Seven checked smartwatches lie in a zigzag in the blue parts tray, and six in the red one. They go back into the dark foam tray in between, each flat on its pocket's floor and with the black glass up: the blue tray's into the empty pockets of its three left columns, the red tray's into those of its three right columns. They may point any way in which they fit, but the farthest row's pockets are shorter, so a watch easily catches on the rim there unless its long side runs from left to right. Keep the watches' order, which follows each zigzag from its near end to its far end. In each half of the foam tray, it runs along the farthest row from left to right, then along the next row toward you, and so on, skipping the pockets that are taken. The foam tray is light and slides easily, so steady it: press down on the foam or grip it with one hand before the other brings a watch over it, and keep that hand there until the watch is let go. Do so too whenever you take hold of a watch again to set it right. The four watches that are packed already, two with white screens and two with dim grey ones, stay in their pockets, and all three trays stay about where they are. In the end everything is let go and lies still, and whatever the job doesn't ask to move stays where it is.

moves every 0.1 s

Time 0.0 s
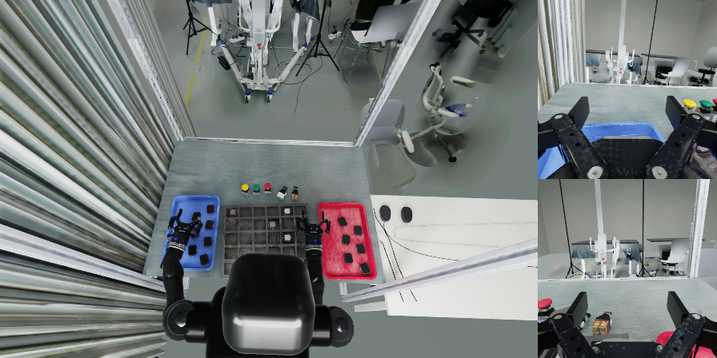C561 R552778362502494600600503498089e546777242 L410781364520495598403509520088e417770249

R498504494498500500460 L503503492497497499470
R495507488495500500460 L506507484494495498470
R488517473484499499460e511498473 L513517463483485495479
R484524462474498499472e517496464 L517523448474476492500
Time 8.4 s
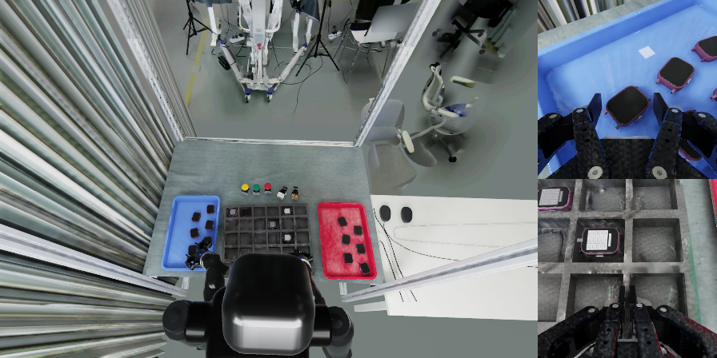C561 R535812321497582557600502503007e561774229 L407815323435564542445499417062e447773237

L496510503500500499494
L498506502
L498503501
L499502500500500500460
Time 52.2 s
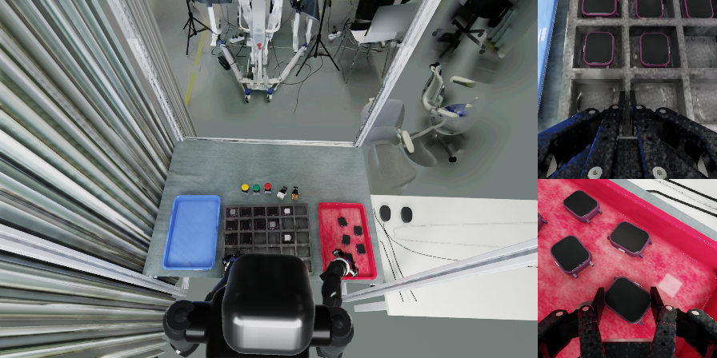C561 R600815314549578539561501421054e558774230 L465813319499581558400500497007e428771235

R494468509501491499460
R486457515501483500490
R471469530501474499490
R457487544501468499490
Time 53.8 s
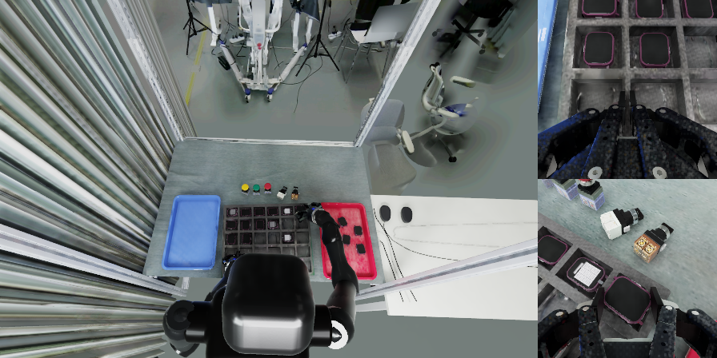C561 R541806374462577552582501558054e574762280 L465813319499581558400500497007e428771235

R499506502500496500490
R500502501
hold
hold
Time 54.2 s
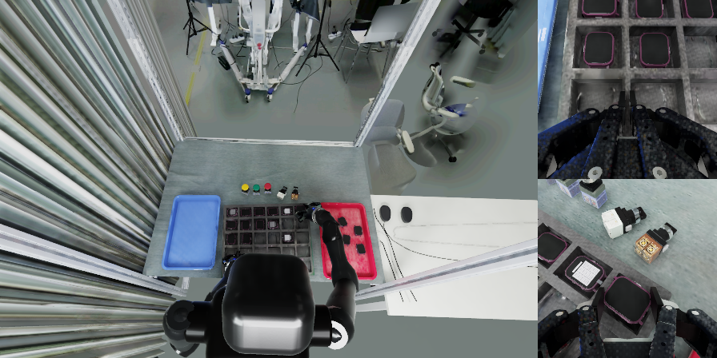C561 R541807375461577551580501559054e574761282 L465813319499581558400500497007e428771235

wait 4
R500504500
R500507499
R500505499500500500514
R499502499500500500510
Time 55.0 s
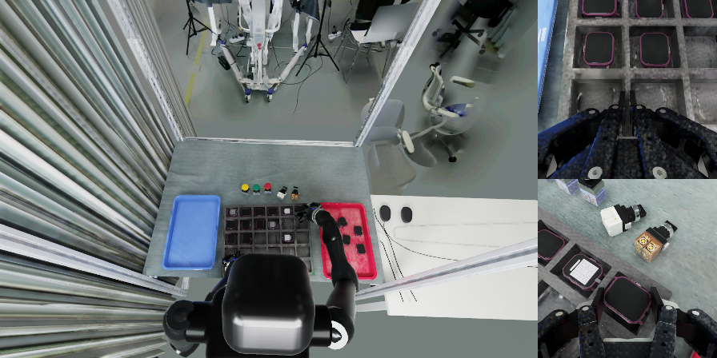C561 R542809375461577551580501559059e575761281 L465813319499581558400500497007e428771235

R501494498499503500509
R503486496499506500500
R522484483501517501500e514510470
R541489469501528501500e518515451
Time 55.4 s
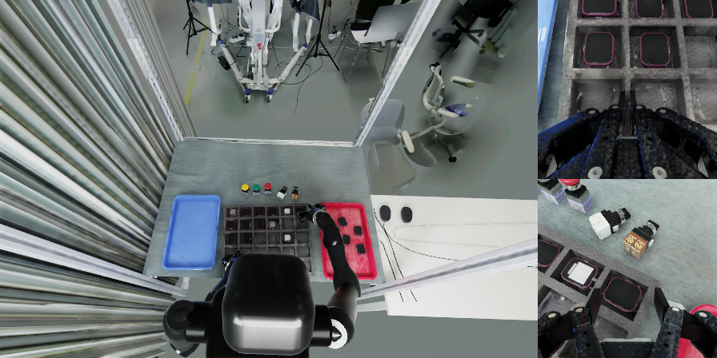C561 R548803371471577558590501543063e576764274 L465813319499581558400500497007e428771235

R554499455499533500500
R555501453499535500500
R557503451499536501500
R555503452500535501500
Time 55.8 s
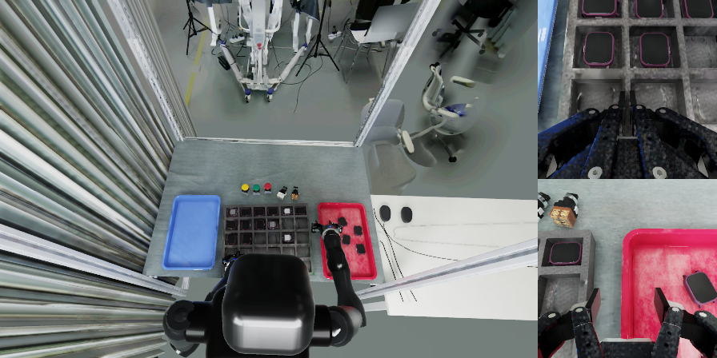C561 R571803353504576564600501493063e578769253 L465813319499581558400500497007e428771235

R556504452499536501500
R556503452499536501500
R556502452500536501500
R555502453500536501500
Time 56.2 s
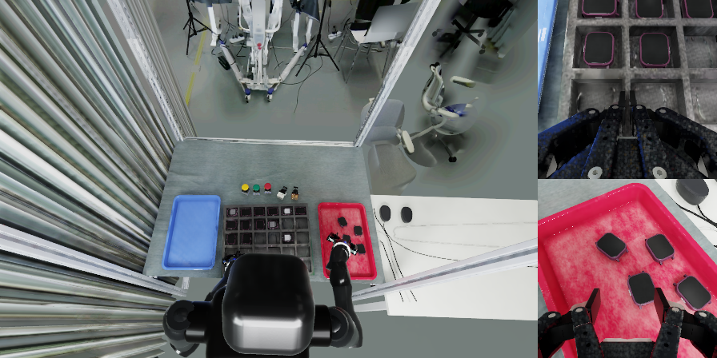C561 R594803333535577554583501444063e573772239 L465813319499581558400500497007e428771235

R548503459500531501500
R541503465500527501500e477507493
R526506477499519501500e473508500
R512511487500512501500
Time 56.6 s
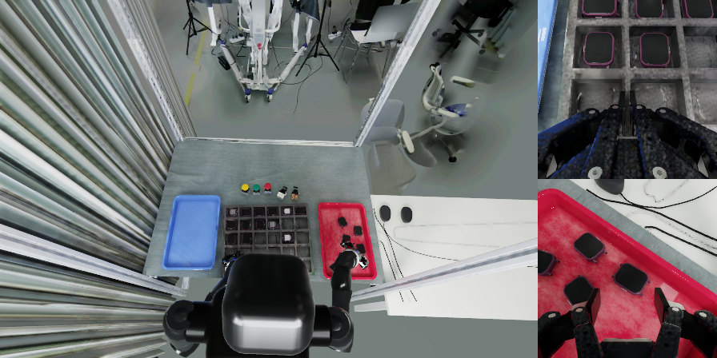C561 R608805321551577539560501420063e566774237 L465813319499581558400500497007e428771235

R504507496500505501500
R501503498
hold
hold
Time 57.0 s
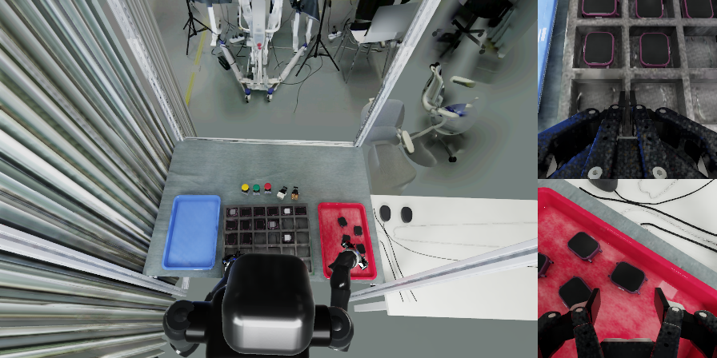C561 R608806320551577538558501419063e565774238 L465813319499581558400500497007e428771235

hold
R508509504
R514519509
R517522511
R516521512e496502516
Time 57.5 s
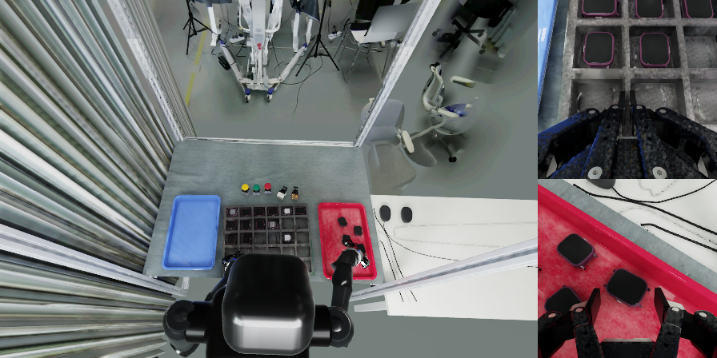C561 R614813324551577538558501419063e565774241 L465813319499581558400500497007e428771235

R512515509500501500494e496502513
R506511506501501501494
R503506503
R502503501
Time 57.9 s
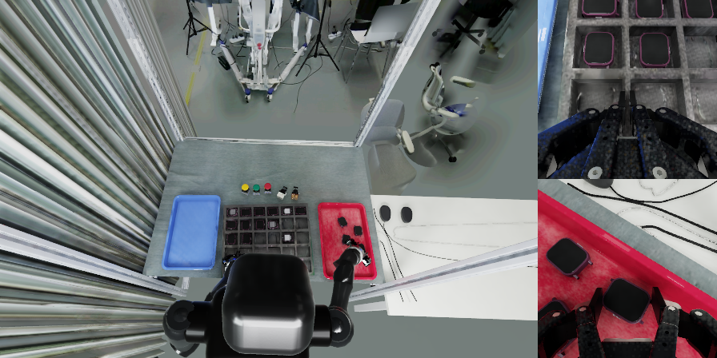C561 R617817326552577538558502418058e564775244 L465813319499581558400500497007e428771235

R500501501500501500460
R500501500500501500460
R499493500500500500460
R499485500500500500460
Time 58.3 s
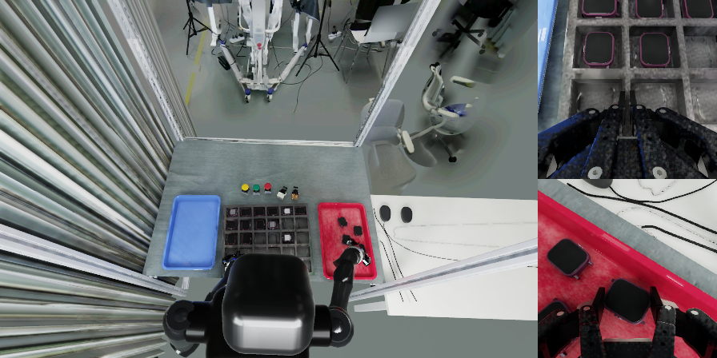C561 R617815326552577537557502418053e565774244 L465813319499581558400500497007e428771235

R492469504500493500460
R482458507500486500490
R462469513501478498490
R443488518501473499490
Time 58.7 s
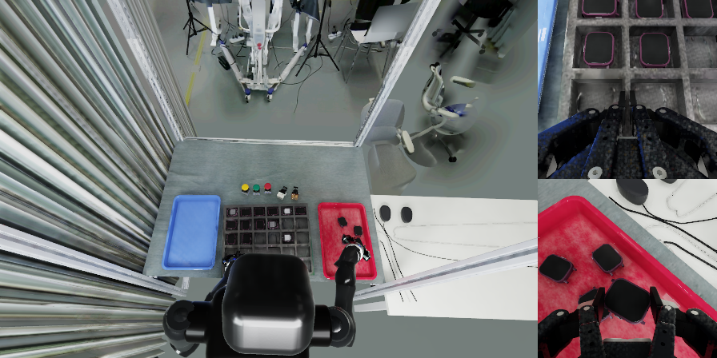C561 R606803330542577549575501433053e569773241 L465813319499581558400500497007e428771235

R432500519499471501490
R433499519500471500490
R433500519500471500490
R433500519500472500490
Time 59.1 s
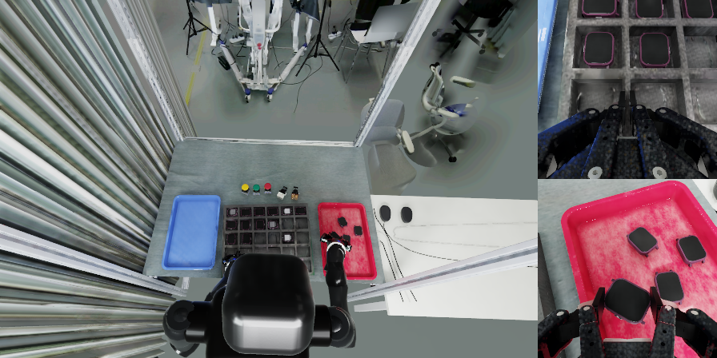C561 R578803339518577561595501470053e569773241 L465813319499581558400500497007e428771235

R433498521501471500490
R433498521501471500490
R434499521500472500490
R433499521500472500490
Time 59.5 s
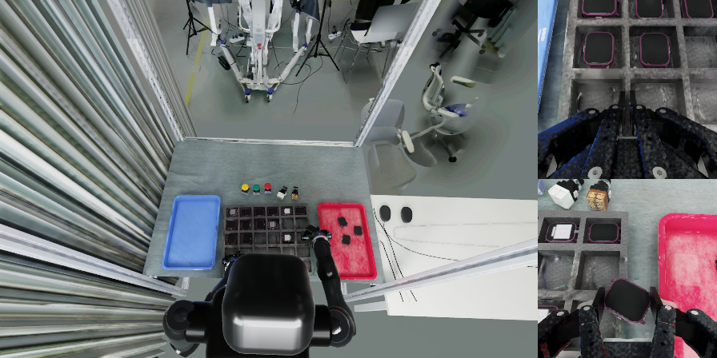C561 R551803348492577563599502511053e569773249 L465813319499581558400500497007e428771235

R436498521501472500490
R438499520501473500490
R450503517501478500490e488498531
R459506514500483500490
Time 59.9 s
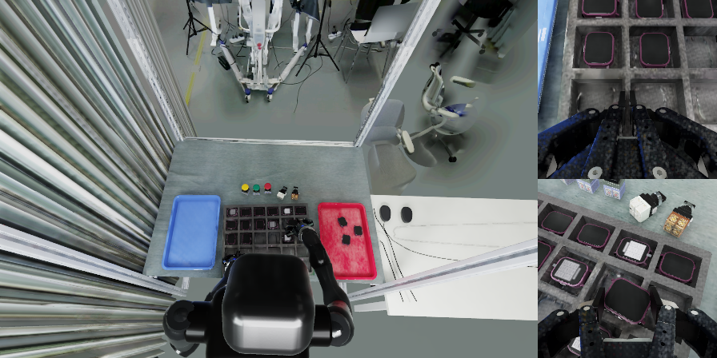C561 R529805355471577557589501545053e567772261 L465813319499581558400500497007e428771235

R477509508500489500490
R489509504500493500490
R498508501
R499502500
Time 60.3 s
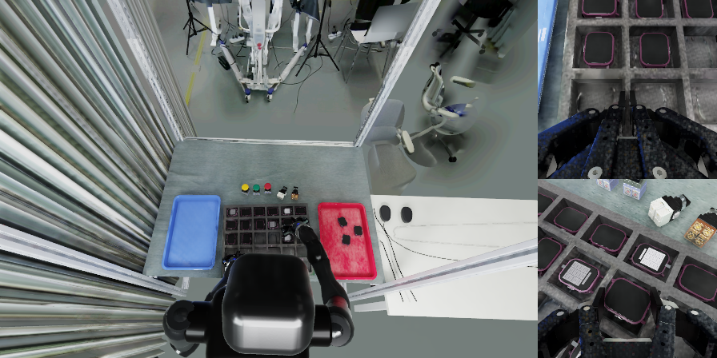C561 R524808357466577554585501552053e566771265 L465813319499581558400500497007e428771235

hold
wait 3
R499503500
R499507501
R500506500500500500514
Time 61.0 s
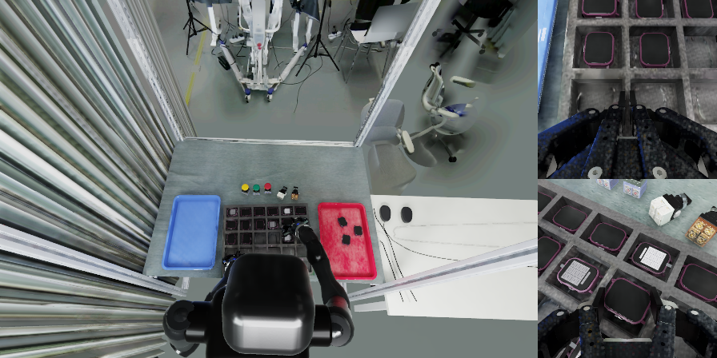C561 R524809357466577554585501552053e566771265 L465813319499581558400500497007e428771235

R499503500500500500508
R501494499500501500506
R503487499500502500500
R523484494501508501490
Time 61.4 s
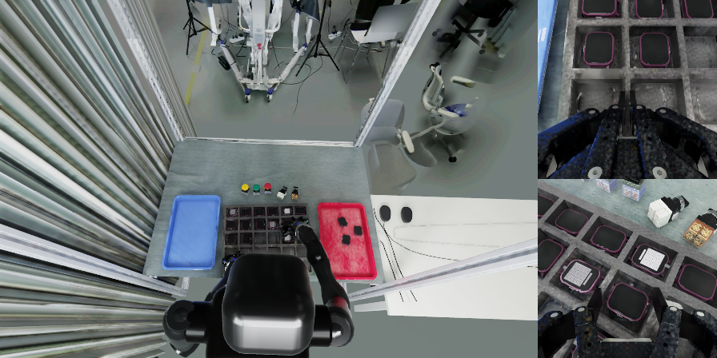C561 R526806357467577555587501550059e567771263 L465813319499581558400500497007e428771235

R543487488501514500490
R559496481499517500493
R564500479499517500500
R568502478499518499500
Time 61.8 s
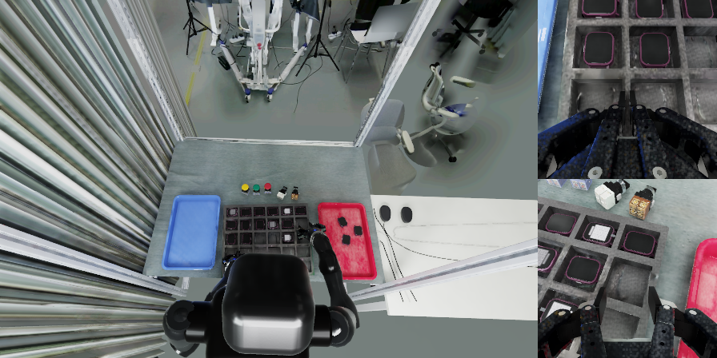C561 R548803349481577561596502529051e574771251 L465813319499581558400500497007e428771235

R566502478500519499500
R566502477500519500500
R566502477500518500500
R566501478500518499500
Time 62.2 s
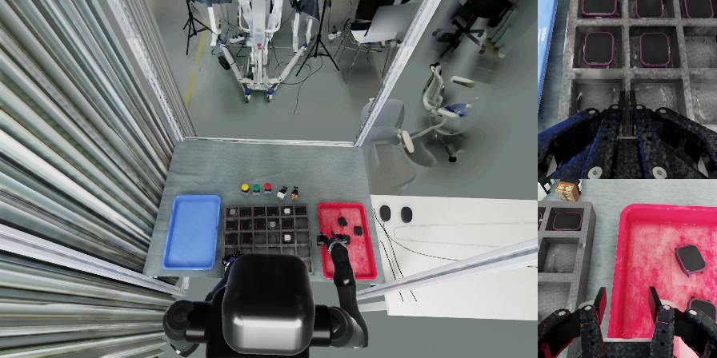C561 R574803340497577564600502503051e579769239 L465813319499581558400500497007e428771235

R565501478499518500500
R556502481499515500500
R549503484500513499500
R530506489500509500500
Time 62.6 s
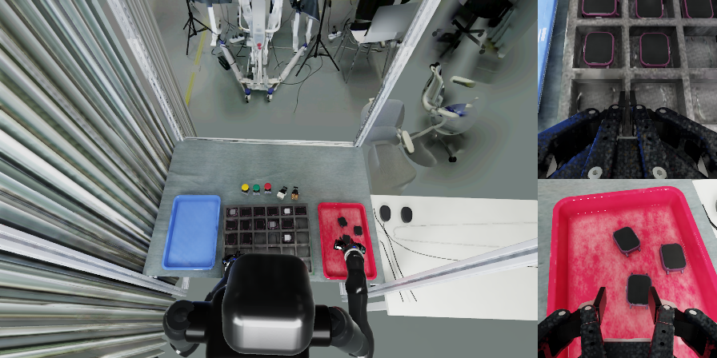C561 R595804333510577563599501483051e582767232 L465813319499581558400500497007e428771235

R517509493499506500500
R506507497500503500500
R503503499
R502501499
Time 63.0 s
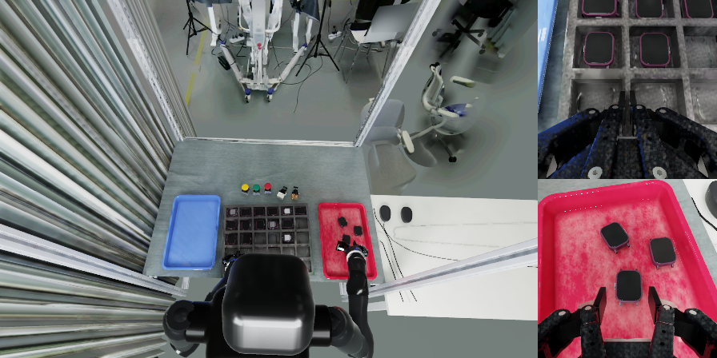C561 R597806332512577563598502480051e581767231 L465813319499581558400500497007e428771235

R502501499
hold
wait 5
R501509506
R502518511
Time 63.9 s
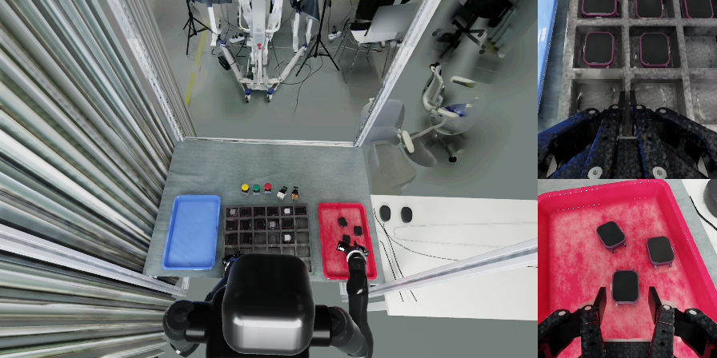C561 R599808333513577563598501479051e581767232 L465813319499581558400500497007e428771235

R500521513
R500521513
R500515511499500500494
R499509507499500500494
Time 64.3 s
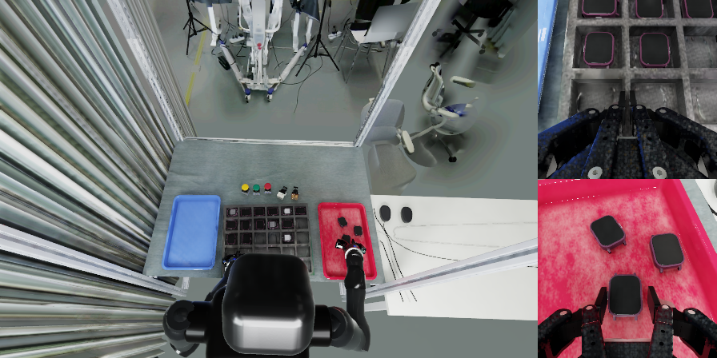C561 R599815337513577562598501479047e580768237 L465813319499581558400500497007e428771235

R499504505
R498503503
R498501502500500500460
R498501501500500500460
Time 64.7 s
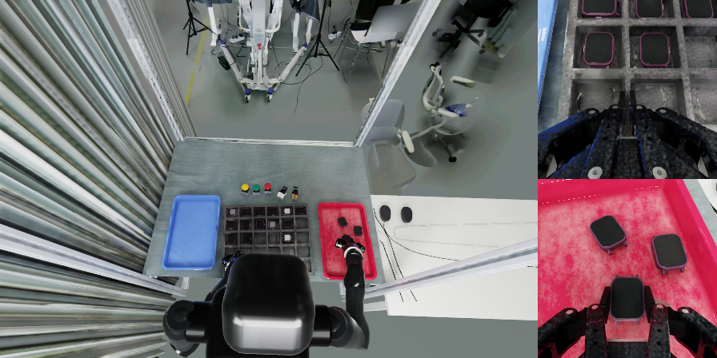C561 R599816338513577562598501479041e580769238 L465813319499581558400500497007e428771235

R499492501500500500460
R499483501500499501460
R488466505501497500460
R478456508501496499490
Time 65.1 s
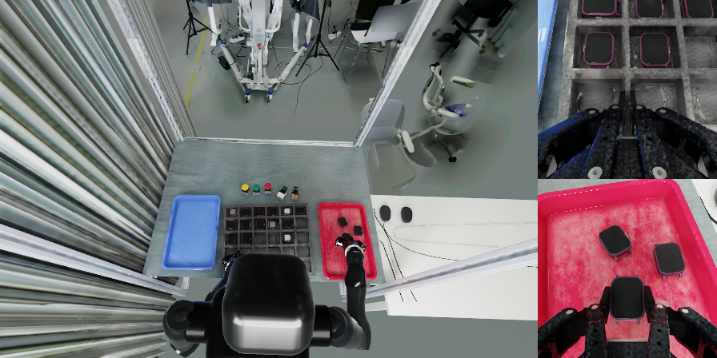C561 R596808338511578562598501480041e580769239 L465813319499581558400500497007e428771235

R454470517502494500490
R437487523502492500490
R425497524500491501490
R426496525501491501490
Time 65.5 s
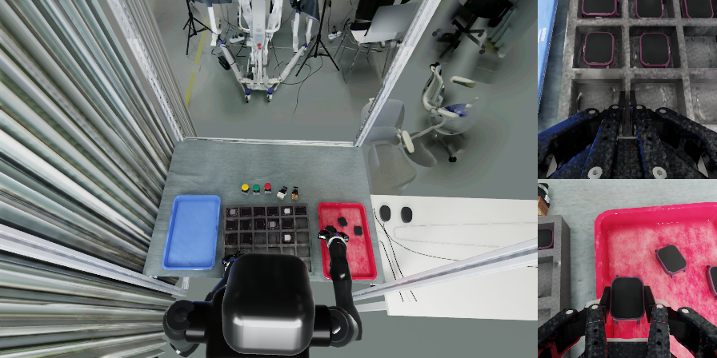C561 R573803347506577563599500490041e573772246 L465813319499581558400500497007e428771235

R428497525501492501490
R430498523500492501490
R441502520501493501490
R453506516501494501490
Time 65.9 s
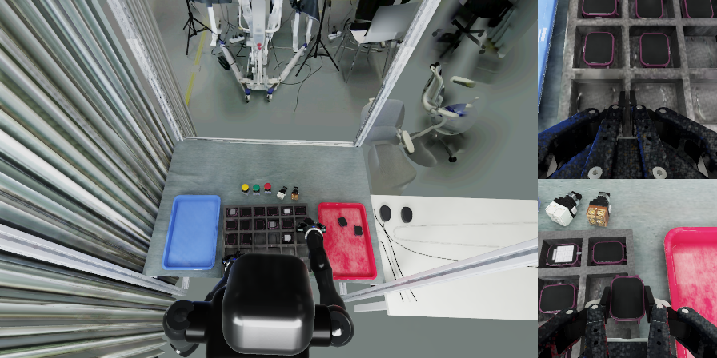C561 R548804356499577564600501500041e563774256 L465813319499581558400500497007e428771235

R473510509500496500490
R487511505
R496507501
R497502500
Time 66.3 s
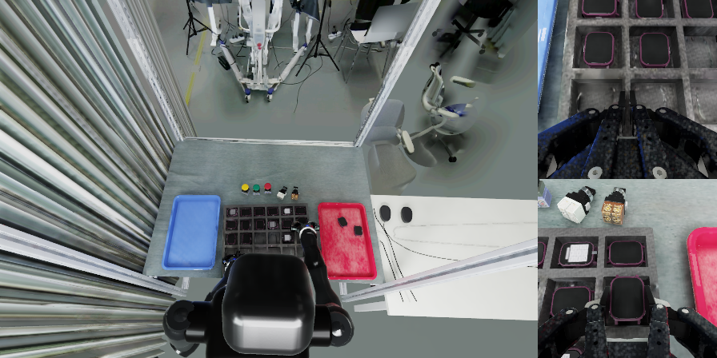C561 R544807358498577564600501502041e560774258 L465813319499581558400500497007e428771235

hold
hold
R499503500
R499506499
R499505499500500501524
